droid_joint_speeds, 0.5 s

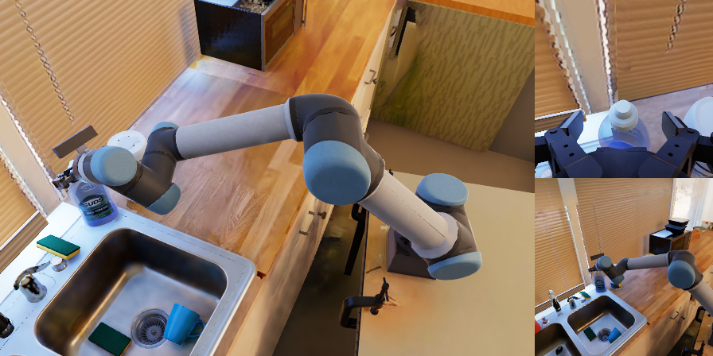R joints -172 -44 62 -155 -120 23, 895 143 503, 70 -40 -59, -48 -88 2, 85. Camera 303 741 1268, 13 -64 -75, -98 -19 0

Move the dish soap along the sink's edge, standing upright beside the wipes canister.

[0.00, 0.00, 0.01, 0.00, 0.01, 0.00, 0.47]
